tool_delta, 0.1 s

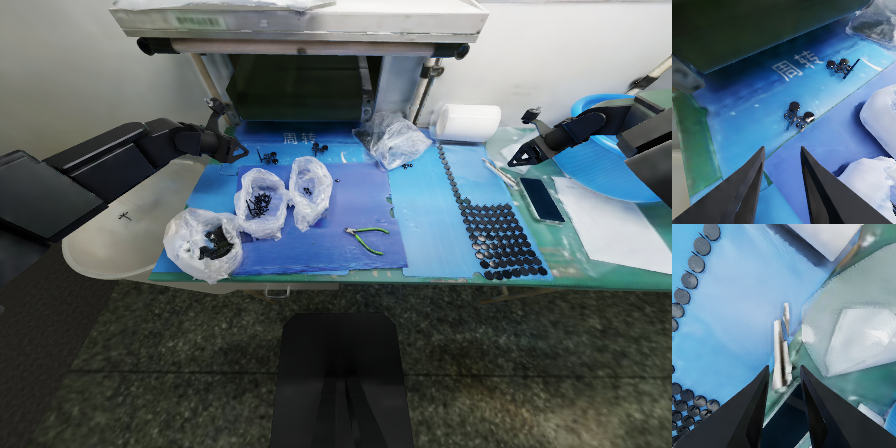R 556 407 454, -15 95 26, 86 0 50, 35. L -287 383 473, 38 70 61, 84 0 -54, 39. Base. Camera 469, 0 87 49, 100 0 0

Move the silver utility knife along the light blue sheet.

R493503502499497500501 L510494494501502499501 B500500500
